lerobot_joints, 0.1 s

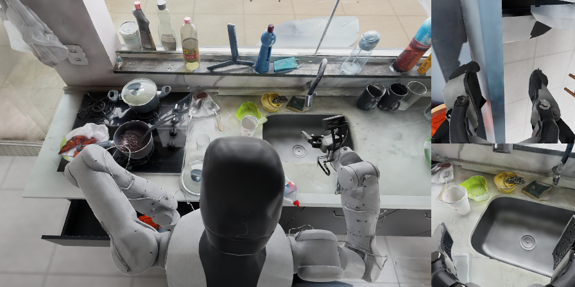R joints -82 -43 120 -131 -25 1 62, 456 -333 275, 92 29 -28, 30 -95 -1, 120. L joints -23 -50 69 -135 17 -5 -27, 78 182 -79, -37 -21 -91, -93 0 38, 56. Camera -100 27 1103, 50 2 -87, 3 -100 -1
{"right_j1.pos": -82.2, "right_j2.pos": -42.5, "right_j3.pos": 119.6, "right_j4.pos": -130.9, "right_j5.pos": -25.3, "right_j6.pos": 1.0, "right_j7.pos": 62.3, "right_grip.pos": 100, "left_j1.pos": -23.0, "left_j2.pos": -50.4, "left_j3.pos": 69.0, "left_j4.pos": -135.4, "left_j5.pos": 17.4, "left_j6.pos": -5.3, "left_j7.pos": -27.1, "left_grip.pos": 47}

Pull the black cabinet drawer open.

{"right_j1.pos": -82.2, "right_j2.pos": -42.5, "right_j3.pos": 119.6, "right_j4.pos": -130.9, "right_j5.pos": -25.3, "right_j6.pos": 1.0, "right_j7.pos": 62.3, "right_grip.pos": 100, "left_j1.pos": -20.0, "left_j2.pos": -50.5, "left_j3.pos": 69.0, "left_j4.pos": -135.2, "left_j5.pos": 16.0, "left_j6.pos": -7.5, "left_j7.pos": -27.0, "left_grip.pos": 46}
